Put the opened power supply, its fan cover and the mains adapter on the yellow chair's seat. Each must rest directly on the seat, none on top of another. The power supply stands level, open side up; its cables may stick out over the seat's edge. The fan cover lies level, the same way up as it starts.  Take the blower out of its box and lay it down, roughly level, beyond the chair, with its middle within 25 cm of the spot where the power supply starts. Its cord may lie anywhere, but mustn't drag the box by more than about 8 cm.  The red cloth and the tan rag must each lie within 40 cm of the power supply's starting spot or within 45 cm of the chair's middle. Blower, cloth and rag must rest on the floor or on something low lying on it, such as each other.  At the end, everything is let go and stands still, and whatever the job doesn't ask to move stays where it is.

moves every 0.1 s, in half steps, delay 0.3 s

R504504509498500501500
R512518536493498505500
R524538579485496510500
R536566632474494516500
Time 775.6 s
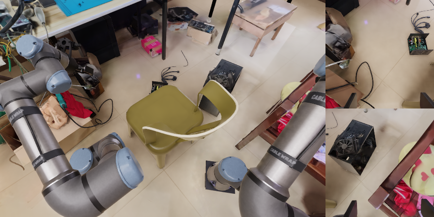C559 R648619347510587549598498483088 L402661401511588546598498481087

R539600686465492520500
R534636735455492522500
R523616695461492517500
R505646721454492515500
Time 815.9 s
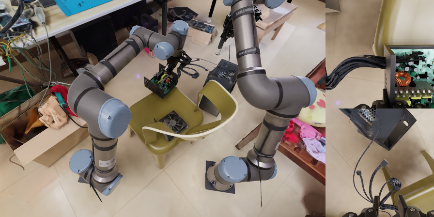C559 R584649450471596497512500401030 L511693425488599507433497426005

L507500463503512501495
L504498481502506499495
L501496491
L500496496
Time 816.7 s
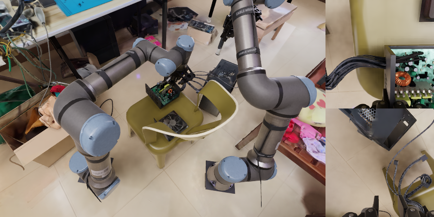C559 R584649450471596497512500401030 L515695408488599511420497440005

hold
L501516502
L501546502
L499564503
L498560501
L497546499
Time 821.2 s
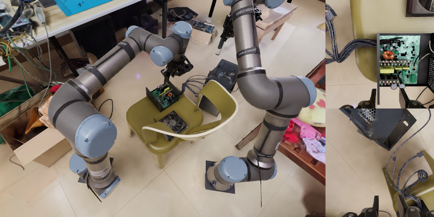C559 R584649450471596497512500401030 L510680408488599511420497440036

L500504500
L500504500
L500506500
L500504500
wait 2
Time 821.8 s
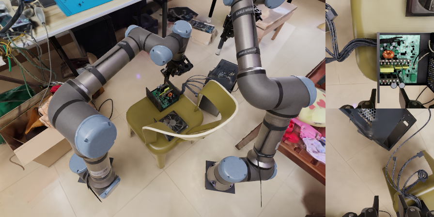C559 R584649450471596497512500401030 L510680409489599512420498440036

L493500505
L476498516
L446494533498500501500
L407490553496500500500
L365486571
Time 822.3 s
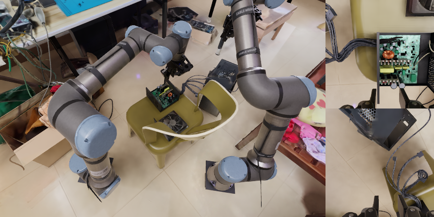C559 R584649450471596497512500401030 L510680409488599511420498440036

L323484585493500498500
L282482592493502498500
L246482593494502496500
L295486570
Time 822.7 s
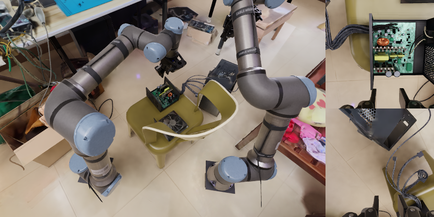C559 R584649450471596497512500401030 L500679414489599510420497440036

L272486559497500497500
L248486547496500495500
L296488533
L262488523
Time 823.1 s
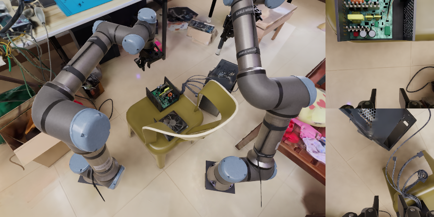C559 R584649450471596497512500401030 L474678425490599508419496441036

L239490506496502495500
L288492500
L258494483
L241496462500502496500
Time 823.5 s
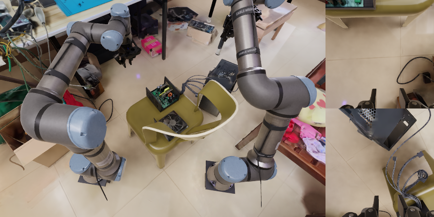C559 R584649450471596497512500401030 L447676430491599506419497441036

L291498462
L272498442
L263502419503502497500
L313502430
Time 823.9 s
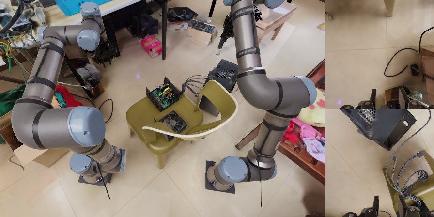C559 R584649450471596497512500401030 L417675429493600505419497442036

L301504411
L300508392504502499500
L292510372
L294514354506502500500
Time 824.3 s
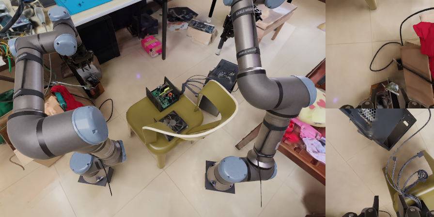C559 R584649450471596497512500401030 L391676421494600506418499442036

L308518345507502502500
L328520343505502502500
L354520348506502504500
L379520358504502505500
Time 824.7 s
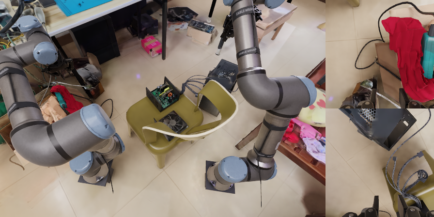C559 R584649450471596497512500401030 L366677407495600508418500443036

L402518373
L422516391
L441514413503500503500
L460510436
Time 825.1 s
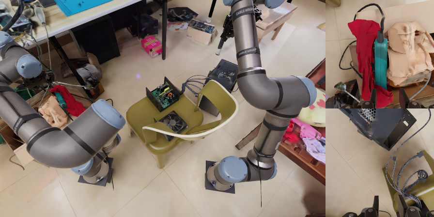C559 R584649450471596497512500401030 L348679389494599510417501444036

L476506460
L487504477
L493502488
L496500495
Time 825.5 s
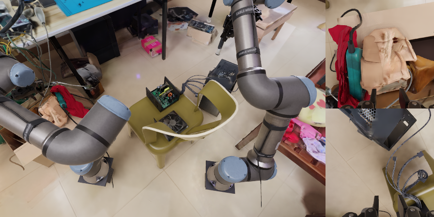C559 R584649450471596497512500401030 L340681378493599511417500444036

hold
hold
hold
hold
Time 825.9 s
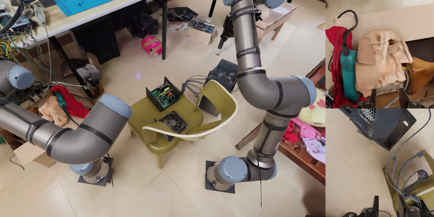C559 R584649450471596497512500401030 L339681376492599512417500444036

L493526505
L483586513
L479646517
L481662518
L488632513
L495590508
L500550504
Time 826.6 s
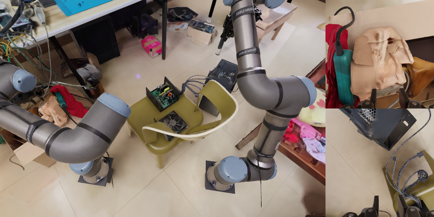C559 R584649450471596497512500401030 L337689377492599512417500444036

L501526502
L503512501
L503506501
L503504501
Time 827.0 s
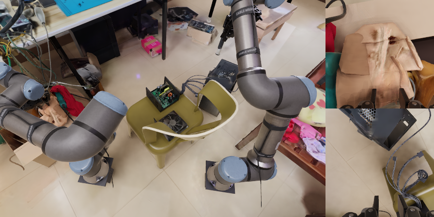C559 R584649450471596497512500401030 L335702378492599512417500444036

hold
hold
hold
L500498500500500500464
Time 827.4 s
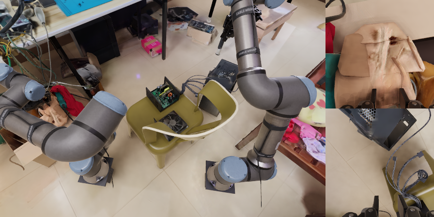C559 R584649450471596497512500401030 L335703378492599512417500444036

L500498500500500500464
L499498498500500500464
hold
L499498498500500500476
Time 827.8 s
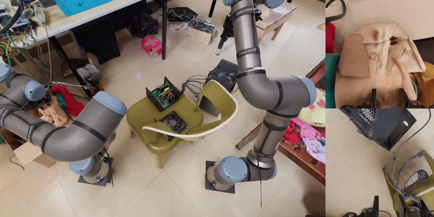C559 R584649450471596497512500401030 L336703379492599512417500444036

L498498501500500500492
L498498501500500500494
L498498501500500500494
L498500501500500500494
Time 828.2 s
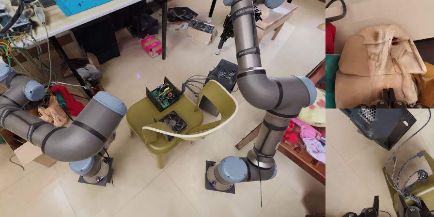C559 R584649450471596497512500401030 L336703378493599512417500444006

hold
hold
hold
hold
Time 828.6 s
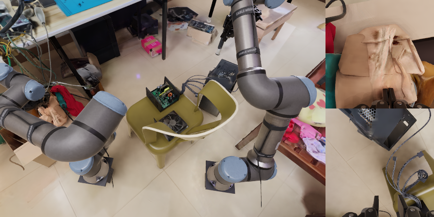C559 R584649450471596497512500401030 L336703378492599512417500444006

hold
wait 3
L501480502
L500426506
L506352510
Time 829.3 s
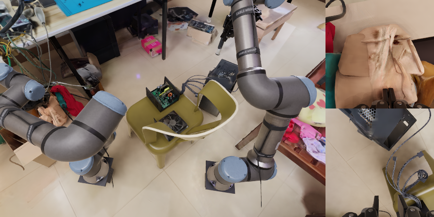C559 R584649450471596497512500401030 L335703379492599512417500444006

L519280510
L540234504
L539282500
L551292493
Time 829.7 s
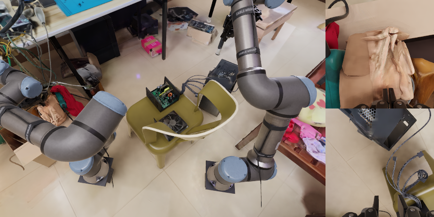C559 R584649450471596497512500401030 L335696379493599511417500444005

L550338490
L538384492
L528426494
L516460496
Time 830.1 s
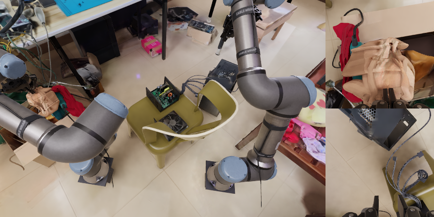C559 R584649450471596497512500401030 L339668380493599512417500444005

L509480496
L504490499
L504494499
L502496499
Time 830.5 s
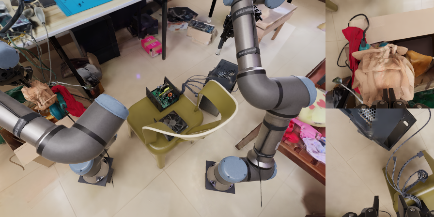C559 R584649450471596497512500401030 L343657379493599512417500444005

hold
hold
hold
hold
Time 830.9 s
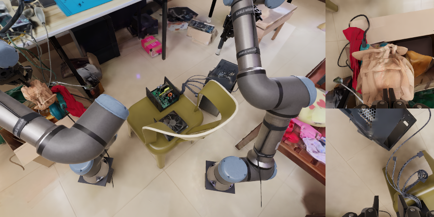C559 R584649450471596497512500401030 L343656379492599512417500444005

L504504505
L522508519
L549516539499504498494
L583524560
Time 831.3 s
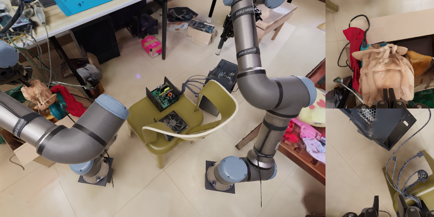C559 R584649450471596497512500401030 L343656379492599512417500444005

L620532578497506497494
L654540589497508497494
L685548592497508497494
L711552586497510497494
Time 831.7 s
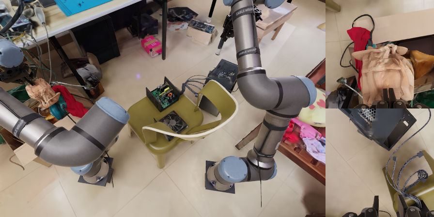C559 R584649450471596497512500401030 L349657383493599512417500444005

L730554575497510497494
L738554557497510499494
L737554538497510499494
L724550521498508501494
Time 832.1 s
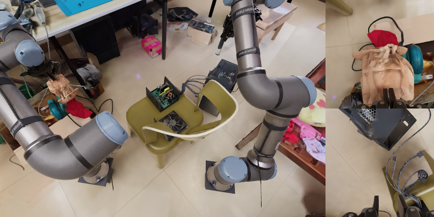C559 R584649450471596497512500401030 L369662393494599511415501447005

L702546506498508501494
L668538496498506501494
L626530493
L581520493
